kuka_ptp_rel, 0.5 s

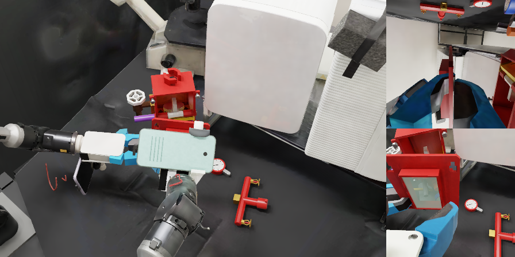R joints 8 54 -50 38 43 97, 313 -114 239, 71 45 -54, 49 -87 -8, 93. L joints -4 91 -31 66 -64 -82, 336 -31 178, 49 -87 -8, 87 49 -6, 4. Camera -191 -482 1119, 53 34 -78, 54 -84 0

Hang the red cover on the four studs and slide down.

R: PTP_REL {A1 3.72, A2 4.68, A3 -0.76, A4 -0.95, A5 -4.46, A6 1.06}
R: GRIP(94.4)
L: GRIP(0.0)
